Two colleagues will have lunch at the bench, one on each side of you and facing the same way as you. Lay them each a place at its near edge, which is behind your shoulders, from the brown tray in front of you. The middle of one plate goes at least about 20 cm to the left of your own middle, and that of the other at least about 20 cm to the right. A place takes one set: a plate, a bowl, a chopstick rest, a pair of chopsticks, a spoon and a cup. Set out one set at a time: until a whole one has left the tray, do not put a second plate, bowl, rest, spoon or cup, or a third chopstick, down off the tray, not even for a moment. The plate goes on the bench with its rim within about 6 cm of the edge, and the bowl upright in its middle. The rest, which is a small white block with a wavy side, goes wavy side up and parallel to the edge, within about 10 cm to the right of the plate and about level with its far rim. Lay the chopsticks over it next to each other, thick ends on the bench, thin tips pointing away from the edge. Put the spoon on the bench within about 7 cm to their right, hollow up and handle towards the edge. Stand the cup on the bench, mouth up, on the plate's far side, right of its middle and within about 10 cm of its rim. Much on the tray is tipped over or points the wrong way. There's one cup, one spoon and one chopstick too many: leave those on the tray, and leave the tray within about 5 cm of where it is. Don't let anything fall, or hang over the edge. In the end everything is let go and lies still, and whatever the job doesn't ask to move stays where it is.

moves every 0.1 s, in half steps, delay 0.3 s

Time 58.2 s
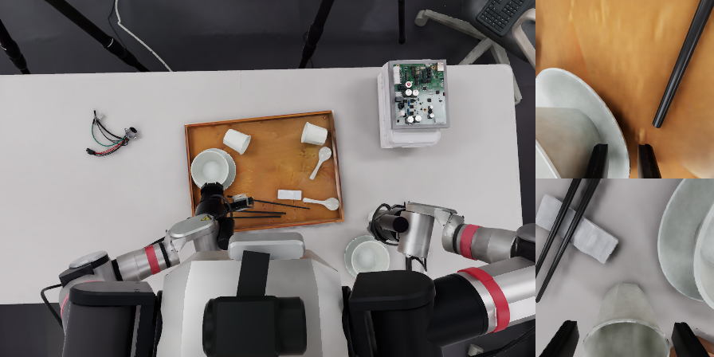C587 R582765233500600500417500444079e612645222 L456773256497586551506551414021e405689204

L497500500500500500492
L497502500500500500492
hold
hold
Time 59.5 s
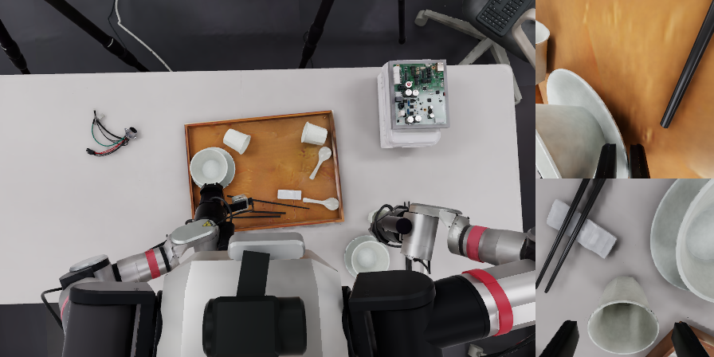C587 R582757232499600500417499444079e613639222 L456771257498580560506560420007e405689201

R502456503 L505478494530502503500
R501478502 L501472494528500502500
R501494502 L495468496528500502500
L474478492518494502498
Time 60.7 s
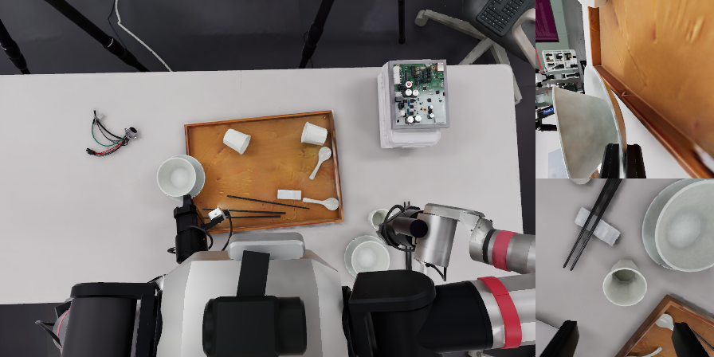C587 R582741232500600500417499444079e614623221 L433762249479549585512587453003e404685184

L423496420500470503498
L433496410500470503498e511478447
L441496404500470500498e517478446
L453496393500468500498
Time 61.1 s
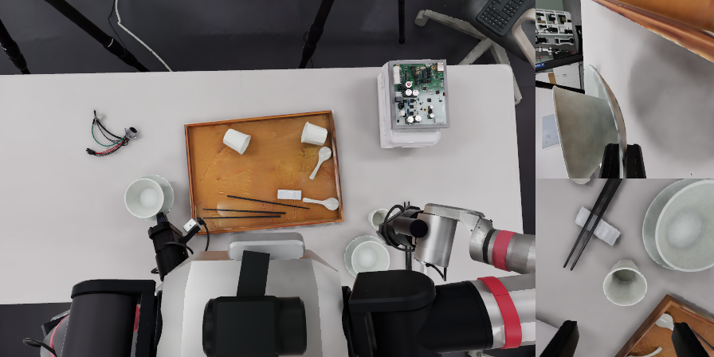C587 R582741232500600500417500444079e614623221 L413761232458548577524588458003e402679175

L460496390500468503498
L474496393498472501498
L481496398500476500498
L488500415500480500498
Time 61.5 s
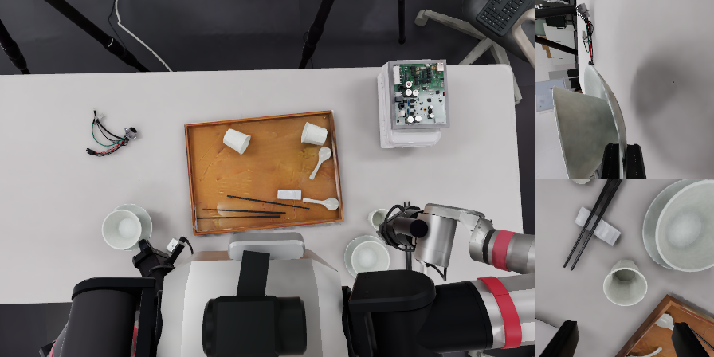C587 R582741232500600500417500444079e614623221 L403760214444548567531588463003e404676166

L494504430497484500498e531490471
L498520457494490495498e519494482
L498532474490494490498
L500534490489498485498
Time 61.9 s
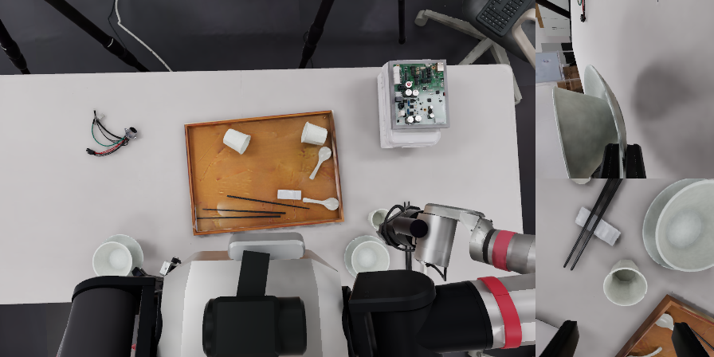C587 R582741232500600500417500444079e614623221 L399761194434549556538587469003e409674160

L500534497488500484498
L500528503488500484498
L502522503487500482498
L501518502488500484498
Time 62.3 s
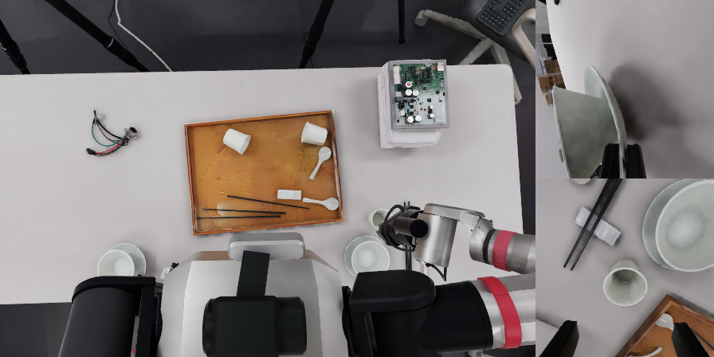C587 R582741232500600500417500444079e614623221 L399767189436559550546581463003e410673158

L500514500491500487497
L500508500493500490497
L500506500495500494496
hold
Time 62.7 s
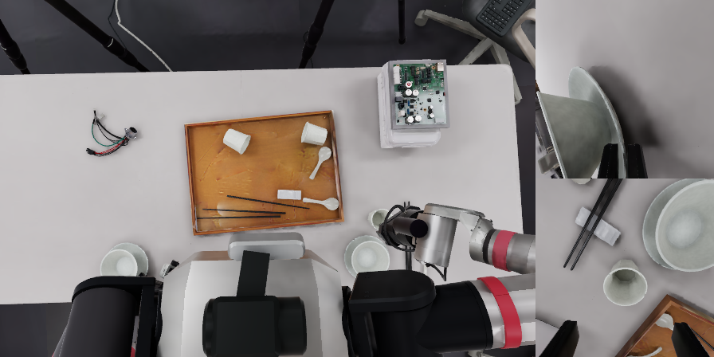C587 R582741232500600500417500444079e614623221 L400772189444570544555571457005e406671160

hold
hold
hold
L501500502500500500514
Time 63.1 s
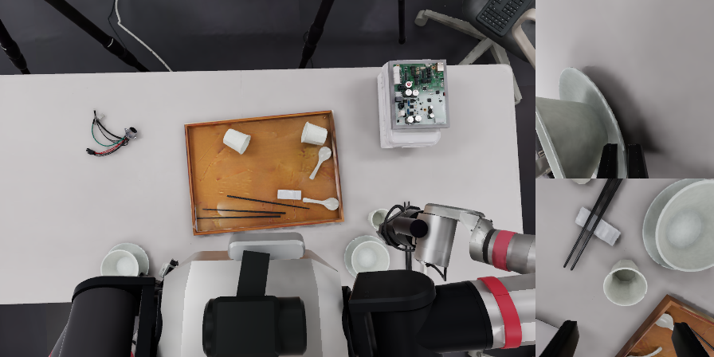C587 R582741232500600500417500444079e614623221 L400773188446573542558568455006e404670160

L501498502500500500509
L502496499500500500505
L502496499
L505490494
L510486490
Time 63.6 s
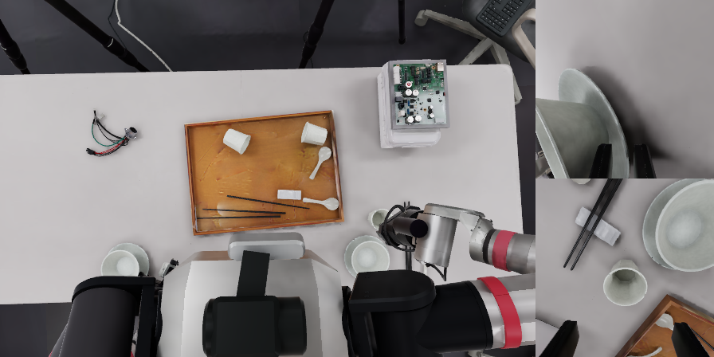C587 R582741232500600500417500444079e614623221 L400773189447573542558568455015e404670160

L518474484
L526464481
L522454482
L515448489
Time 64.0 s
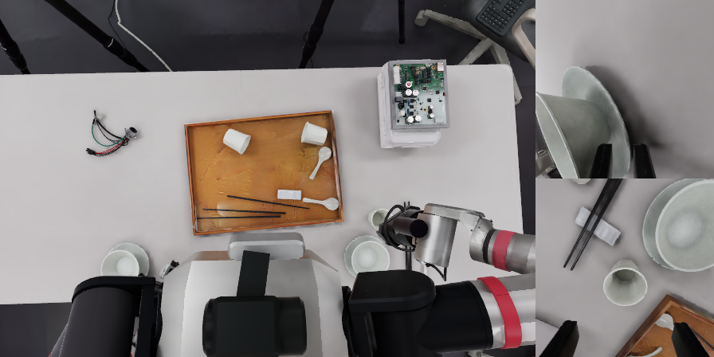C587 R582741232500600500417500444079e614623221 L402770187446573542558568455015e403667158

L517454513494506502500
L526462533490510503500
L545472566484516502500
L559478588475524503500
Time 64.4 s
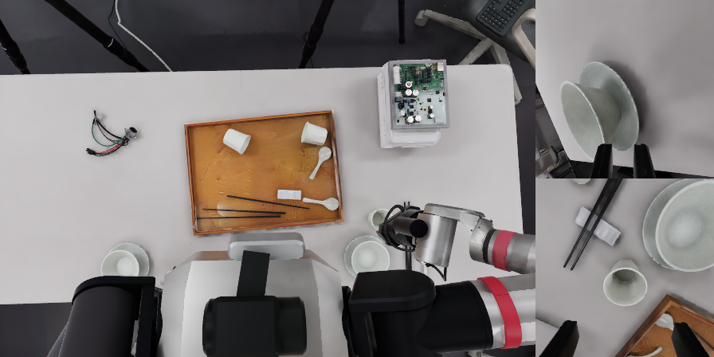C587 R582741232500600500417500444079e614623221 L405761186446574541557568453015e402663156

L571480612475528503500e521544519
L578482619474528502500e535560529
L581484622474528502517
L580488625474532502517
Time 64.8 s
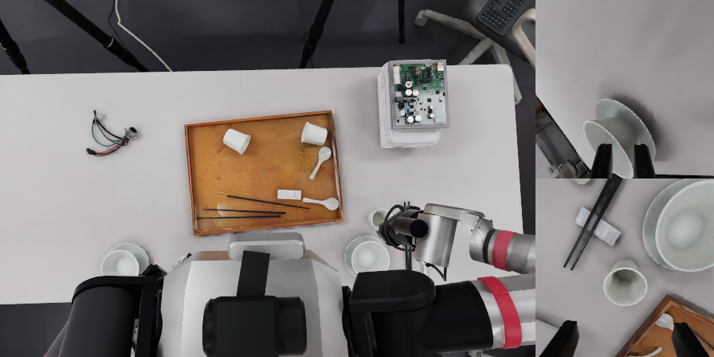C587 R582741232500600500417500444079e614623221 L415756200450578537545560434015e401666159

L580490625476534500527
L580492625477532499519
L580496625477534499527e575568597
L580498625477536499519e576554605
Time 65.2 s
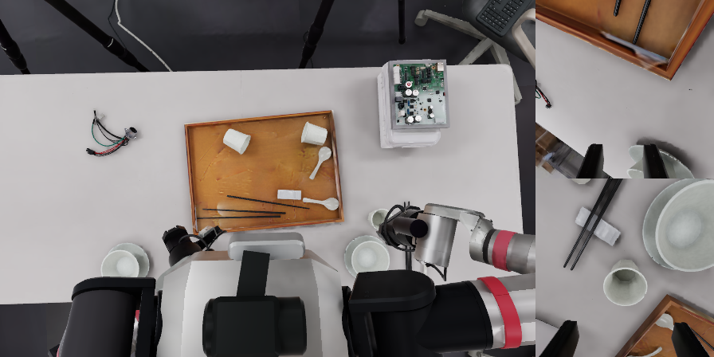C587 R582741232500600500417500444079e614623221 L431753225457585530525543413034e409681170

L579504620476534498523
L579504623477536499514
L576506623477536499507
L579510623479536498500e543484656
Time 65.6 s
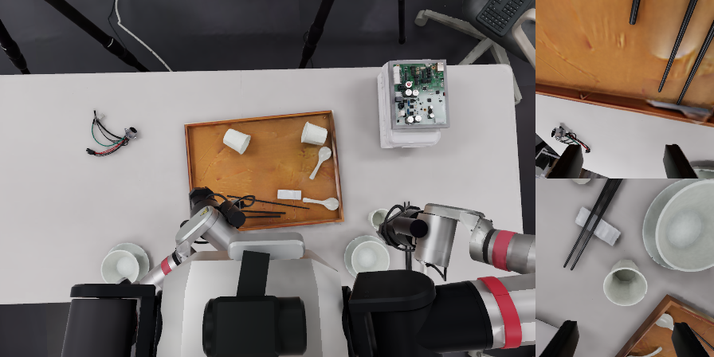C587 R582741232500600500417500444079e614623221 L447753250464590524500525403068e422693192

L575512618480536497500e538466652
L568512619483538497500
L557510589488530497500
L545508566490520497500
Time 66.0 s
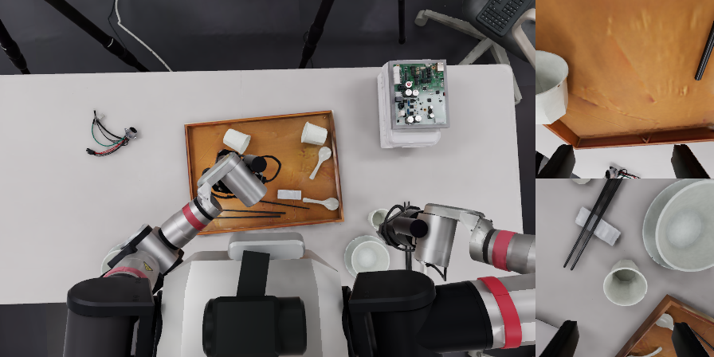C587 R582741232500600500417500444079e614623221 L464756274472595516473508404079e434694221

L520504538494512502500
L504498519500506503500
Le494488516
Le494492512
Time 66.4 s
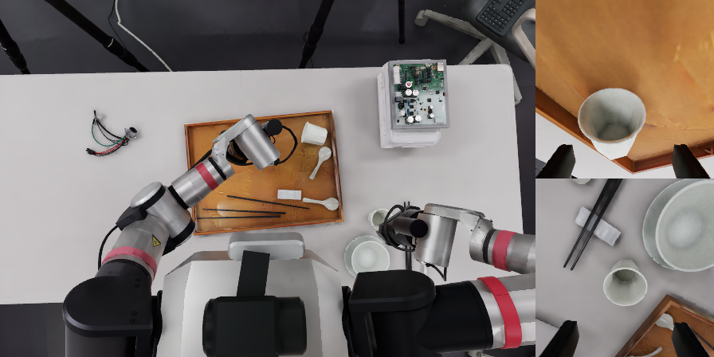C587 R582741232500600500417500444079e614623221 L475759291477597512455500411079e441685242

L497500502
hold
hold
L498514501505502511500
